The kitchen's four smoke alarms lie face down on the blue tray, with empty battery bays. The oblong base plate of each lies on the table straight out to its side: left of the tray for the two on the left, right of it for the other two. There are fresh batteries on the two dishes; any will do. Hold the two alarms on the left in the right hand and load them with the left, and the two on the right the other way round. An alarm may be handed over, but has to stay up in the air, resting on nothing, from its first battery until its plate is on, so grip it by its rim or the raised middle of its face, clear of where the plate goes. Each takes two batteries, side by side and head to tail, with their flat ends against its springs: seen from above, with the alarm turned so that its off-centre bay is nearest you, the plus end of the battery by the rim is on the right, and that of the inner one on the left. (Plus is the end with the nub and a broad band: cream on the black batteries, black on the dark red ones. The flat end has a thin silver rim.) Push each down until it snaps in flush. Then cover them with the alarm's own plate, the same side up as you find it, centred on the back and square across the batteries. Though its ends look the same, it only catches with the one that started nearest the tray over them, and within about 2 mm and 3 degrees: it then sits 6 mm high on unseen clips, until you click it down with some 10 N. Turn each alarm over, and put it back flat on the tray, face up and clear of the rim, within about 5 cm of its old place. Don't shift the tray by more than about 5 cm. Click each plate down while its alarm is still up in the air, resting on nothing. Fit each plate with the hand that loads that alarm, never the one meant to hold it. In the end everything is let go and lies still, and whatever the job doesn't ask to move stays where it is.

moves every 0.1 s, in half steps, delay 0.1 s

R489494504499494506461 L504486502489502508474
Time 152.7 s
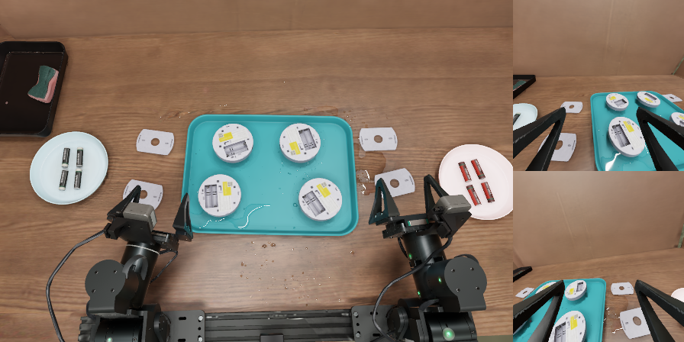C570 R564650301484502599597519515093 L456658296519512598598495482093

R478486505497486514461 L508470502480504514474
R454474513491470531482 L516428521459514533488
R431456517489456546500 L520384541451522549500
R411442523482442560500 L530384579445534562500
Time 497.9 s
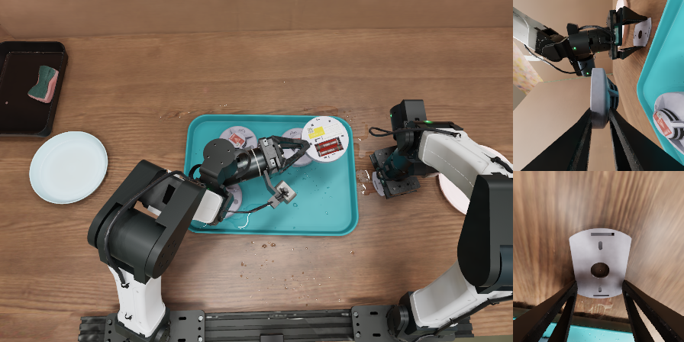C570 R574702315500600500526500404060 L524669323594502535494599513023

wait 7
R496478498
R496452498
R498400508504466502490
R500352531516432503490
R496322558531394504490
R491322556536368504490
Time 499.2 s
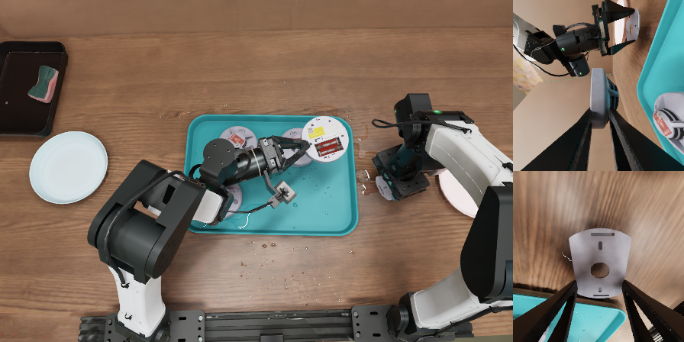C570 R573694310500600491537491408060 L524669323594502535494599513023

R472344540530356499490
R453358532527350495490
R407384535526350493490
R372404537528354494490
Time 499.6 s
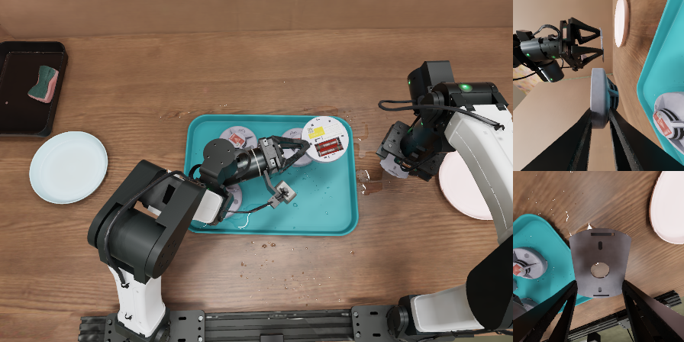C570 R570672315499600500585501448060 L524669323594502535494599513023

R345428530526368493490
R337444522523384494490
R382474518517424493490
R428492516512458495490
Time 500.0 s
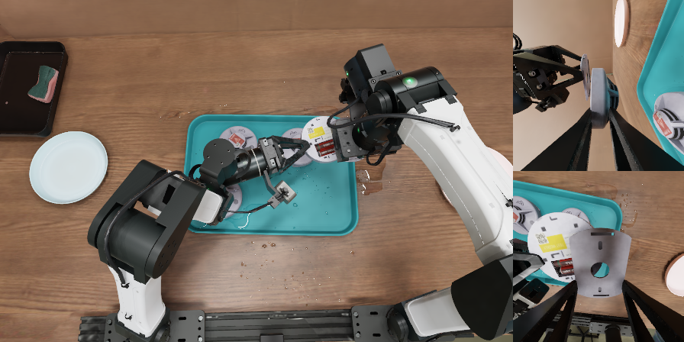C570 R541662319496599510597502523060 L524669323594502535494599513023

R469494518509482495490
R482490522510494498490
R486484520512496499490
R487480518511496501490
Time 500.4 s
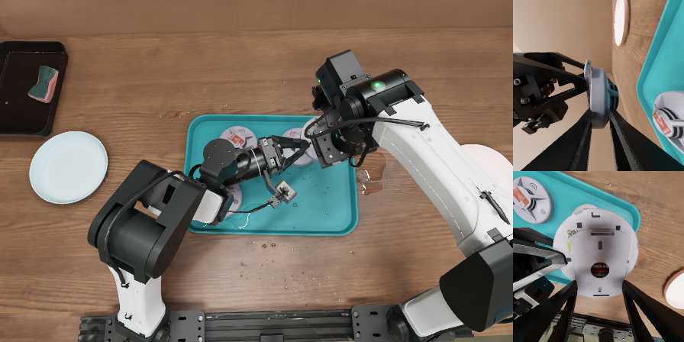C570 R536664319497600509594499534060 L524669323593502536493599512023

R489480517510496503490
R489478517510498503490 L502500496
R489478517510498503490
R489478517510498503490
R489480517508498502490
R491482513508498502490 L502498496
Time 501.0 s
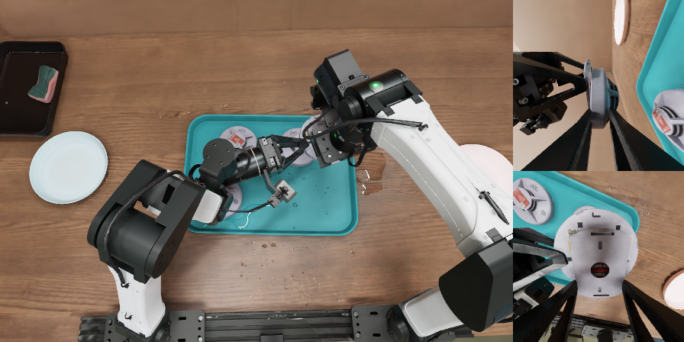C570 R536664319498599510594499535060 L524669324593502537493599512023

R495490506 L504500496
R504500496
R506500496
R504500496
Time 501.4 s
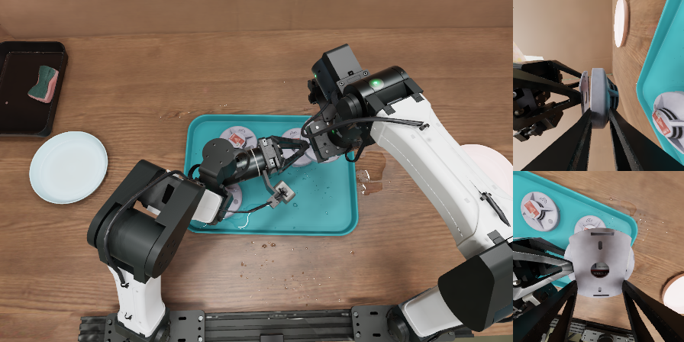C570 R534662321496599514593499536060 L524669323594502535494599513023

R504500496
R504500497 L500500504
L500498504
L500498504
L500498504
L500498504
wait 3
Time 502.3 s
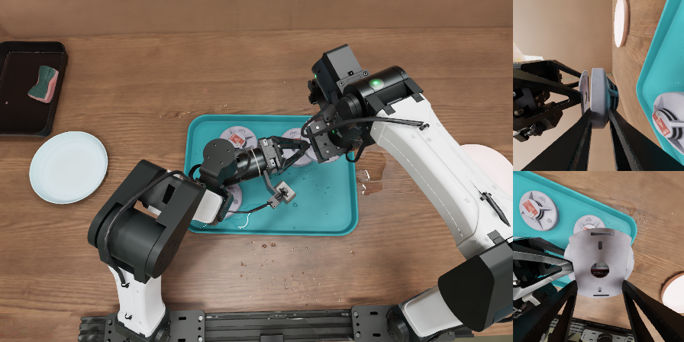C570 R534662321496599514593498536060 L524669323594502535493599512023

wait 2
R499500497499500502490
R498500495
R498500495
R498502495
R498502495
R499502493
R499502493
R499502493
R499502493
R499502493
R499500493
R498498495
R499496497
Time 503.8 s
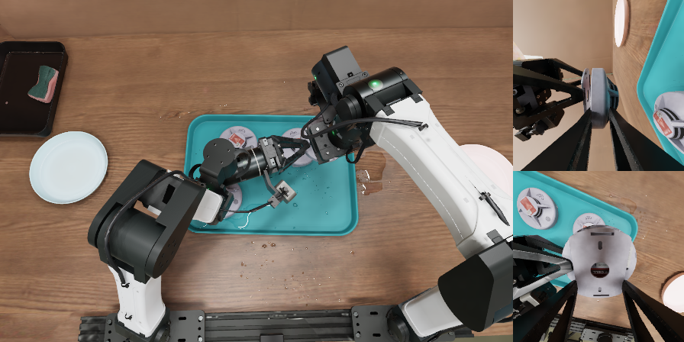C570 R534662321497599513593498536060 L524669323594502535494599513023

R498496499
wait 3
R498502499
R498506499497500501490
R498510499
R497512501
R499510502
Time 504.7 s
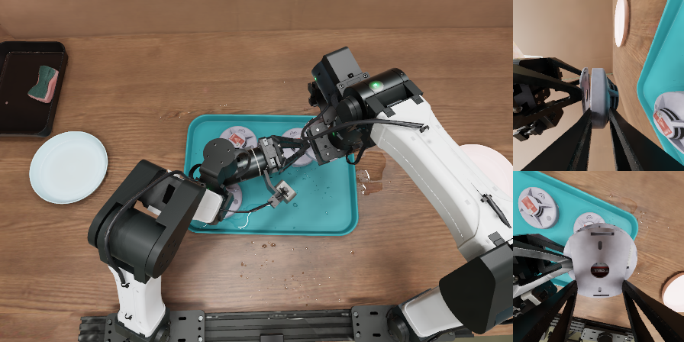C570 R534662320497599513593498536060 L524669323594502535494599513023

R498508504
R498508504
R498508504
R498508504
R498506504
R499506502
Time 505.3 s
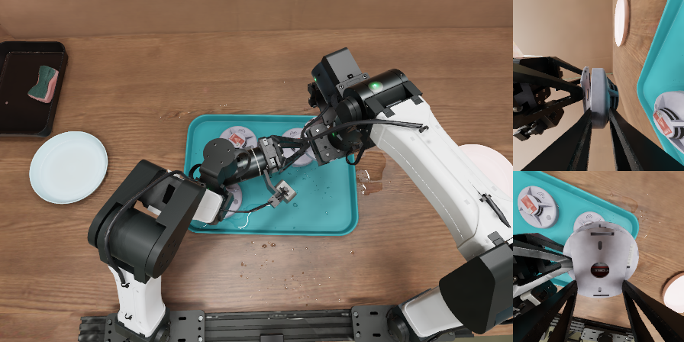C570 R534663320496599513593499536060 L524669323593502536493599513023

R499506502
R499506502
R501506503
R502506501
R502506501
R500506500
R500506500
R502504501
R502504501
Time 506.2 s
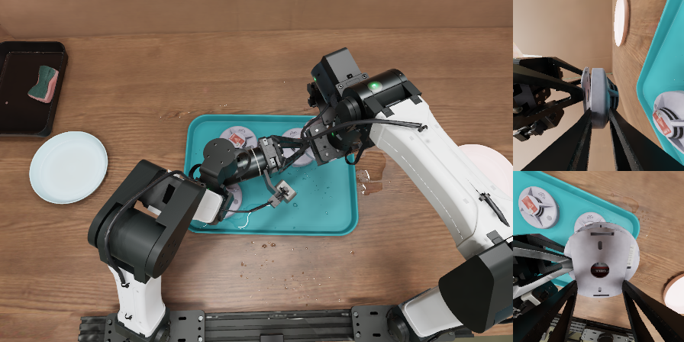C570 R534663320496599513593499536060 L524669323593502536493599512023

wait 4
R504494504503500499490
R508488511506500501490
R506488510506500501490
R505488507506500501490
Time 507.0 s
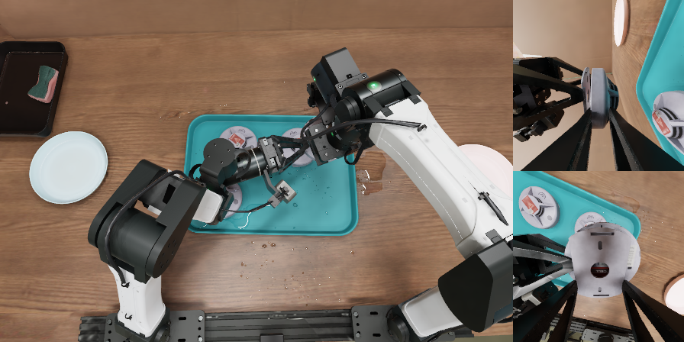C570 R534663320496599513593500536060 L524669323593502536493599512023

R506492505
R506496505503500499490
R507498504
R507500504
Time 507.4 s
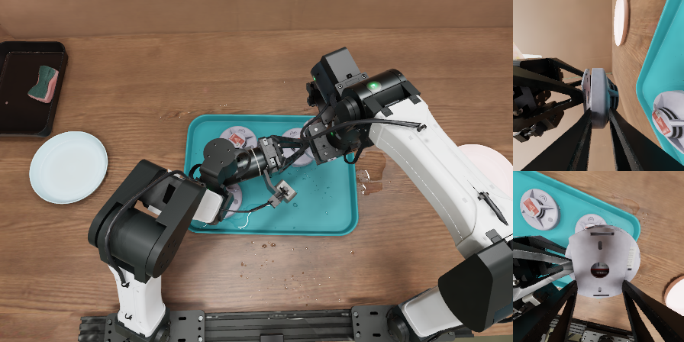C570 R533663321495599514593500536060 L524669323593502536493599512023

R507500504
R507500504
R508500502
R508500502
R508500502
R506498501
R503498499 L499496497
hold
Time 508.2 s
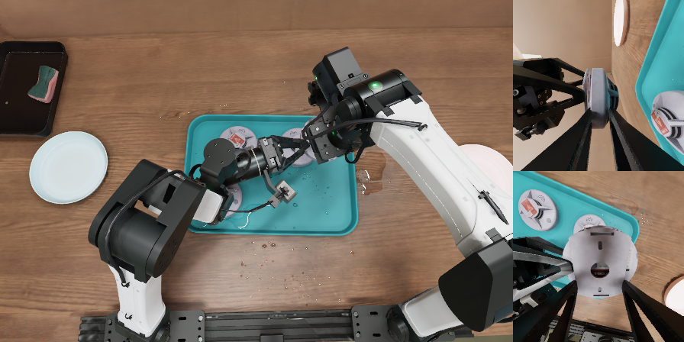C570 R534664321495599514593500536060 L524669323593502536493599512023

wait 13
R502502501498500499490
R502506501496500498490
R503518499493500496490
R502530496489500495490
R503548495484500492490
R504566493478500489490
R505562494478500489490
R507552495482500491490 L504490502
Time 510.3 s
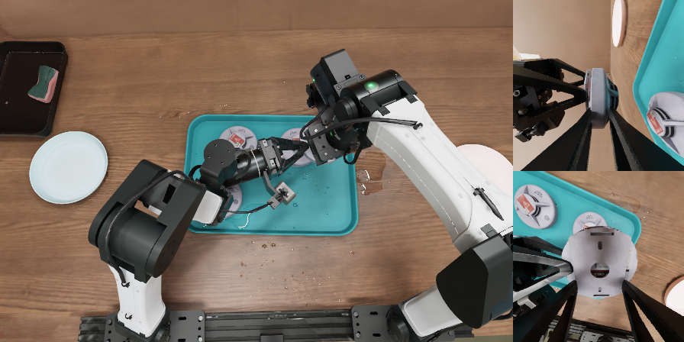C570 R534666321496599512593499536060 L524671323593504536492599510023

R509544495487500491490 L505484503506502496490
R509538495487500491490 L503484504506502496490
R509538495487500491490 L503484504504502496490
R509538495488500492490 L503486504
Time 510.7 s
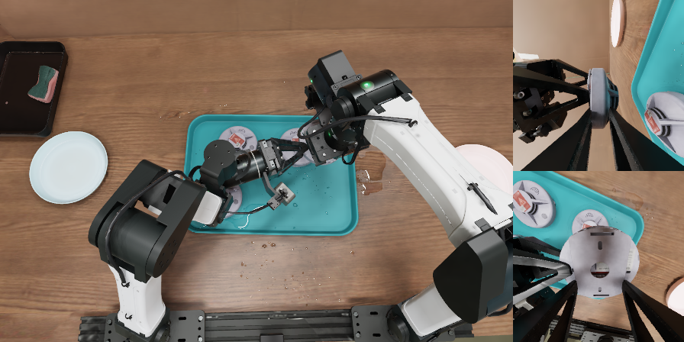C570 R534667321497599510593499536060 L524671322593504536491599510023

R504510500497500496490 L505488503
R499480502506500501490 L505488503
R500476500506500501490 L503490504
R500480500505500503490 L503498504
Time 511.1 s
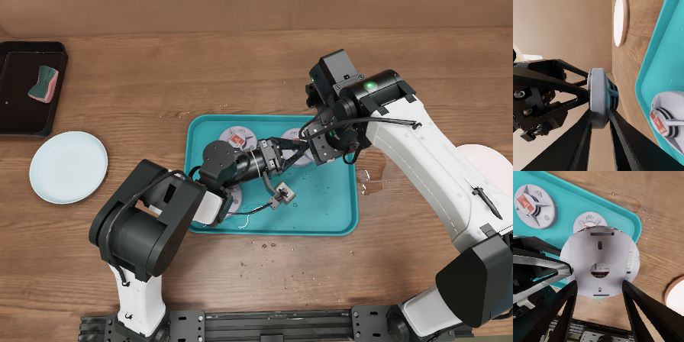C570 R534664321497599513593499536060 L524669323593501536494599513023

R497490501 L502506501
R496494498 L500512500495498502490
R495498497 L497512501494498504490
R495498497 L497512501494498504490
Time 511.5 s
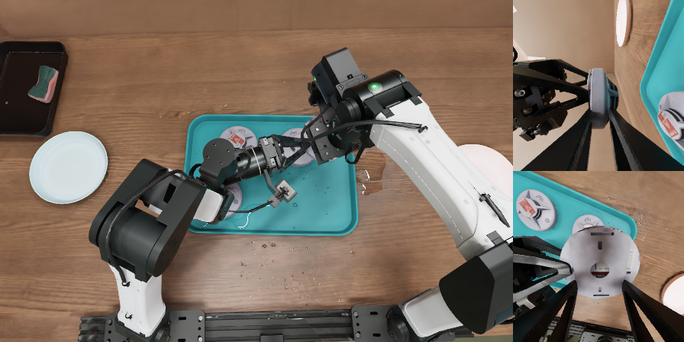C570 R534663321497599515593497536060 L524668323594500535495599515023

R495498497 L497512501495498502490
R495498497 L498512499
R495498497 L497512501
R495498497 L497512501
R494498499 L497510501
R496498500 L498510499
R496498500 L498510499
R496496500 L497510501
R496496500 L497510501
R496498500 L498510499
R497496501 L498510499
R497498501 L497510501
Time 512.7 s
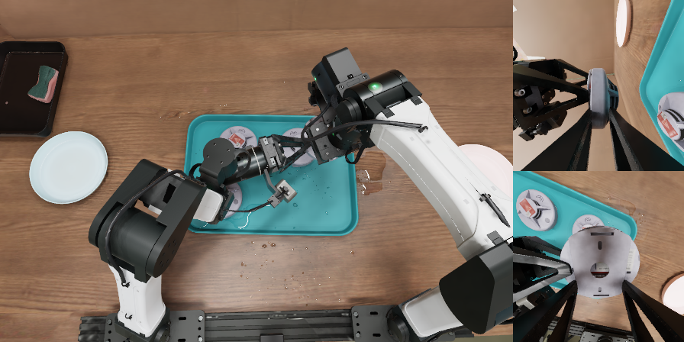C570 R534663321497599515593498536060 L525668323594500535495599514023

R497498501 L497510501
R497496501 L498508499
R497498501 L498508499
R497498501 L498508499
R497498501 L498508499
R497498501 L498508499
R497498501 L498508499
R497498501 L498508499
L498508499
R497498501500500500514 L498508499
R499498502500500500513 L499506497
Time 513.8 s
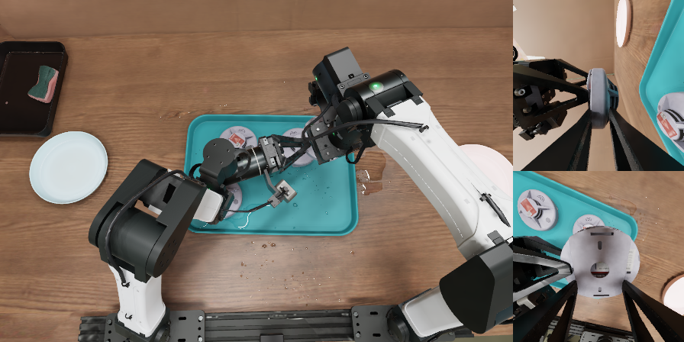C570 R534663321496599515593498536060 L524668323594500535495599514022

R499498502500502500511 L499506497
R504500502 L501496503
R505502503500504496500 L503494504
R507502504502504496500 L503494504
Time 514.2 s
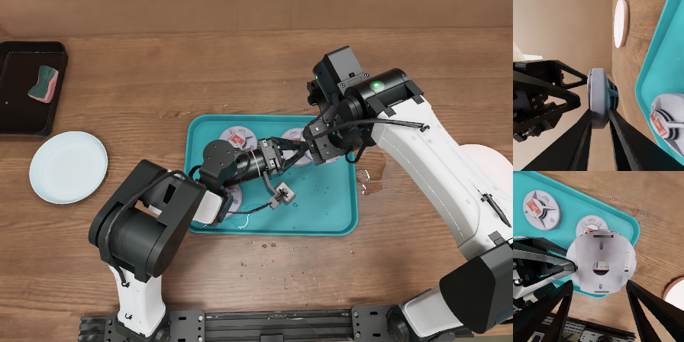C570 R533662321494599514593500537071 L524669322594502535494599511022

R506486501 L503494504
R506468496 L503494504
R505450503497540505500 L503494504
R504444511496576513500 L503494504
